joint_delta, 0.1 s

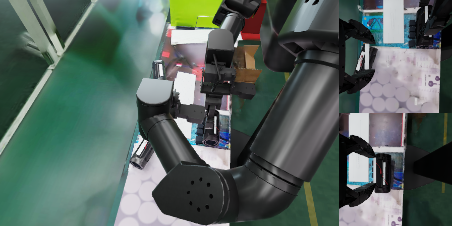R joints -11 -22 71 -109 76 -18 90, 127 27 84, -1 1 -100, -1 100 1, 79. L joints -37 47 -71 -105 -53 -32 -73, 291 147 106, 1 0 -100, 1 100 0, 79. Camera 213 518 828, 8 -55 -83, -99 -12 -1

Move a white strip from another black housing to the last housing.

R452448478477437465497489 L556494483424466569464489
